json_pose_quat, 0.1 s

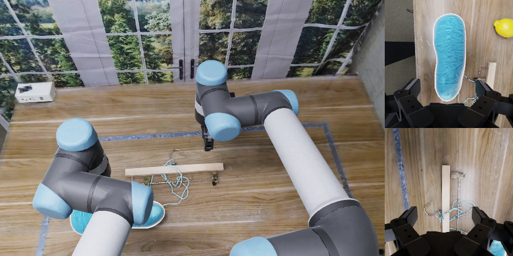R 613 -37 221, 0 2 -100, -100 0 0, 85. L 439 256 252, 0 0 -100, 100 1 0, 85. Camera 42 46 1131, 55 -4 -83, -7 -100 0
{"right": {"position": [0.613, -0.037, 0.221], "rotation": [0.005, -0.706, 0.708, 0.008], "gripper": 0.085}, "left": {"position": [0.439, 0.256, 0.252], "rotation": [0.000, 0.704, 0.710, 0.000], "gripper": 0.085}}

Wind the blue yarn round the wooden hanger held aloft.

{"done": true}
